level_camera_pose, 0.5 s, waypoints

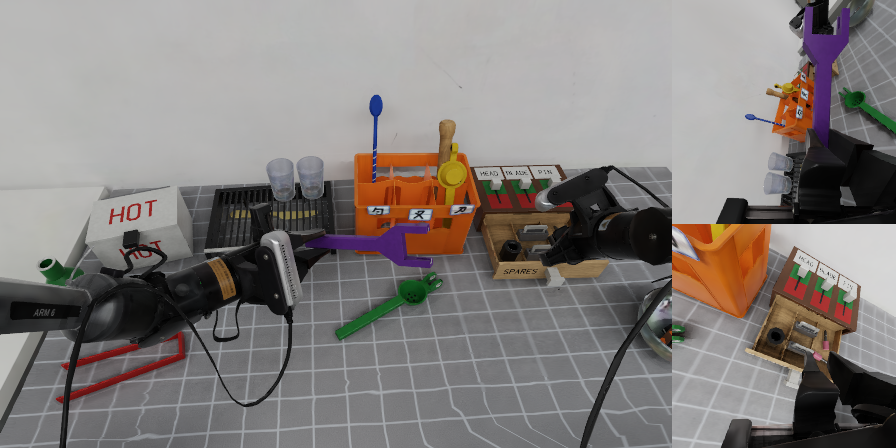R 339 496 401, 1 79 61, 91 -25 32, 23. L -40 427 344, 76 26 59, 13 84 -53, 18. Camera 589, -3 75 66, 100 3 0
R585624350501579561591475532023 L490607336576526559513584447018

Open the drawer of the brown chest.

R584623356497593536557472577022 L491607336576526559512584447000
